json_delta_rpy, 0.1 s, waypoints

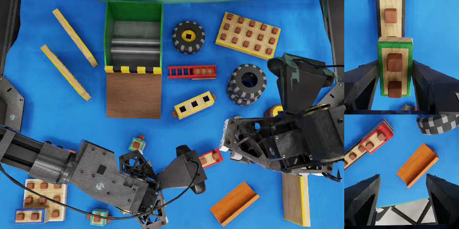R -97 -144 219, -1 0 -100, -24 -97 1, 45. L -166 53 62, -2 -5 -100, -92 -39 3, 31. Camera -134 11 681, 21 -2 -98, 1 -100 2

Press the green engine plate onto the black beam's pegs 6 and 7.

{"right": {"position": {"x": 0.2, "y": -0.5, "z": -0.1}, "rotation": {"roll": 0.0, "pitch": 0.1, "yaw": 0.4}, "grip": 0.76}, "left": {"position": {"x": 2.0, "y": -2.0, "z": -6.0}, "rotation": {"roll": 0.2, "pitch": 0.2, "yaw": 0.0}, "grip": 0.29}}
